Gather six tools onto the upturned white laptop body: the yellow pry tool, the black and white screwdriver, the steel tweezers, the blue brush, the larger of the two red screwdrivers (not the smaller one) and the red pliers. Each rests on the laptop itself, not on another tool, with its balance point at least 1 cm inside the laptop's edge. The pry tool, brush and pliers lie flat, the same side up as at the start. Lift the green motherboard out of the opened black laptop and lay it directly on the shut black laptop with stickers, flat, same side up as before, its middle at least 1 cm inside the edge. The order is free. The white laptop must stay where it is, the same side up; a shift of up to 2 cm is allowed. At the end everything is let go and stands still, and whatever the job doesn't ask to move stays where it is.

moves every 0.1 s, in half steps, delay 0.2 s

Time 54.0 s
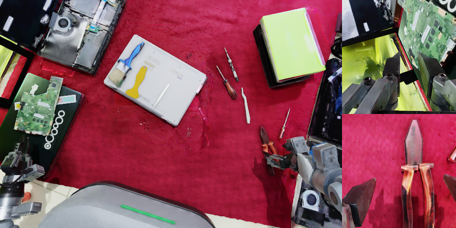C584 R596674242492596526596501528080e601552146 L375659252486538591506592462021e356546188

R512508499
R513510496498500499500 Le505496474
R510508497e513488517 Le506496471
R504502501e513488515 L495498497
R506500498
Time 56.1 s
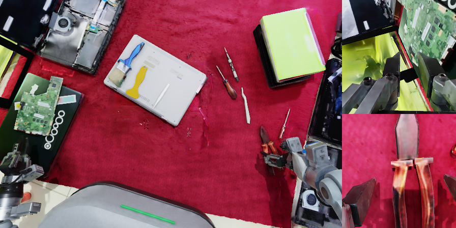C584 R599684241493597523596500526080e604553153 L375659252486538591506592462021e357545183

R496516501
R498516499e504500513
R498510499e508494514
R501504498
hold
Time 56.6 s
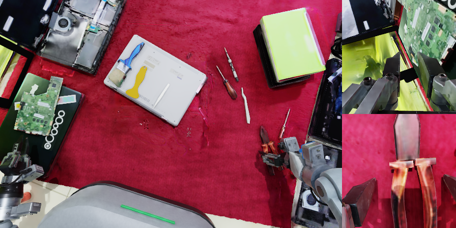C584 R599688241493597523596501526080e603554155 L375659252486538591506592462021e357545183

hold
hold
R500498500500502500460
R500496500500502500460
R500496500500500500460
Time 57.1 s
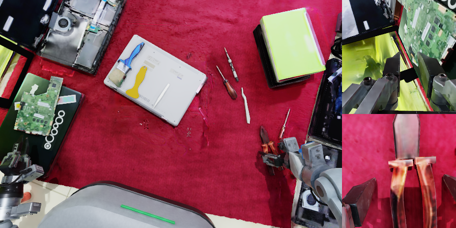C584 R599687241493597523597500526069e604553156 L375659252486538591506592462021e357545183

R502498499500500500460
R500498500500500500460
R500498500500500500460
hold
hold
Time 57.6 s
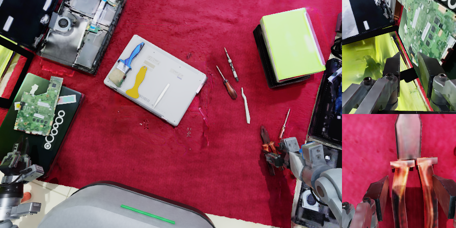C584 R599687241493597523597501526050e605552155 L375659252486538591506592462021e357545183

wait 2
R489468505500502500490
R480436510500506500490
R452420528502510499490
R426420538502514499490
R413434537503514503490e528466532
R426446534502510501490
R438462530500510500490
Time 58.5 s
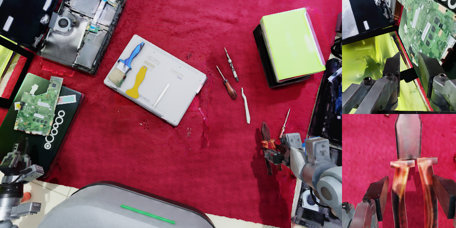C584 R587670246496597524599501513050e607547155 L375659252486538591506592462021e357545183

R435472529501510502490e506502536
R438480530502510499490
R436486531502512499490
R430492531501512502490
R435496533501514502490e486532539
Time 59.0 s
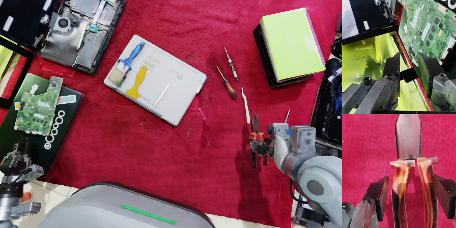C584 R573664252500597523600500501050e608548163 L375659252486538591506592462021e357545183

R437500533502514501490e485532544
R438502530502512499490
R437504526500514500490
R435506529501514502490
R439506532501514502490e478528552
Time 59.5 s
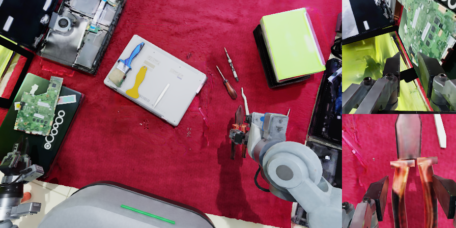C584 R559664258503597523599500489050e604557170 L375659252486538591506592462021e357545183

R442506529500516500490e479522558
R442504531502514499490
R437506528501512502490
R439508526500514500490
R442506529500514500490
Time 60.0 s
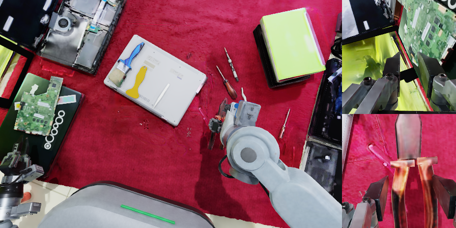C584 R542665266505597523597501474050e594567182 L375659252486538591506592462021e357545183

R438506530500514500490e457526548
R442504531502514499490e458524550
R442504529502512499490
R441508525500512500490
R440508530500512500490
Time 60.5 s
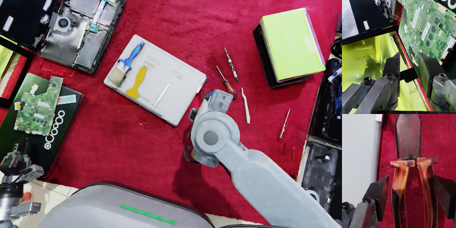C584 R529667272509597523593500463050e583575191 L375659252486538591506592462021e357545183

R442506531500512500490
R442506529500510500490
R442506529500510500490
R446512528500508500490
R453516524500506500490
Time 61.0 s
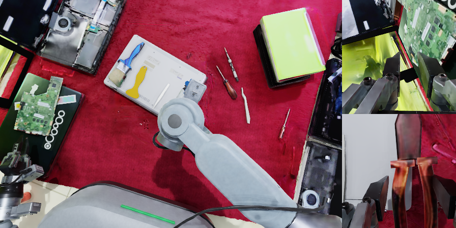C584 R512669279511597521588501452050e568581200 L375659252486538591506592462021e357545183

R470514517
R481518512e485494529
R486522510e494490529
R490522509
R489518505
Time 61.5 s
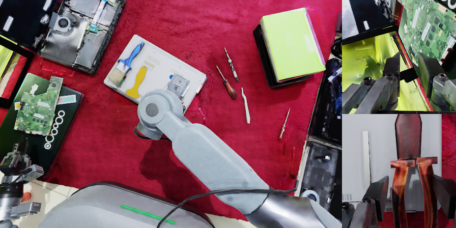C584 R504673283511597521586501450050e560583206 L375659252486538591506592462021e357545183

R491514505
R493510504
R495510504e502490520
R495512504e504488522
R502512506
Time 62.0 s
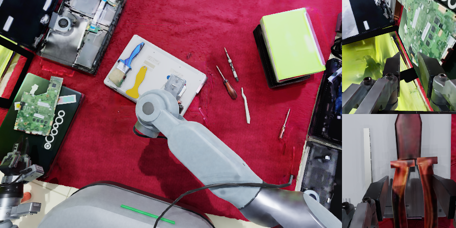C584 R502677283511597520586501449050e558582208 L375659252486538591506592462021e357545183

R501510502
R496504501
R494500502
R496500501
R496500501
